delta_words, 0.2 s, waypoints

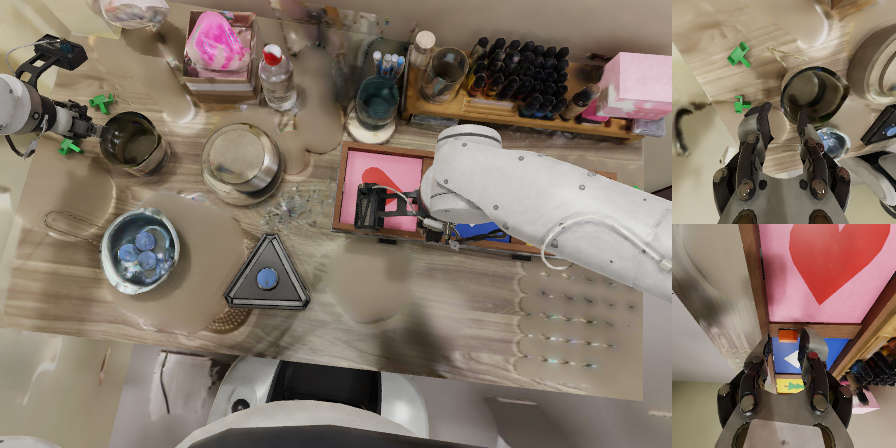R 150 768 145, 0 100 -1, 9 1 100, 38. L -423 780 306, 16 97 20, 94 -8 -34, 33. Camera 913, 0 99 17, 100 0 0

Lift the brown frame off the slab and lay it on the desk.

R right 8 up 26 near 1 tipright 1 open 2 L tipaway 0 open 1
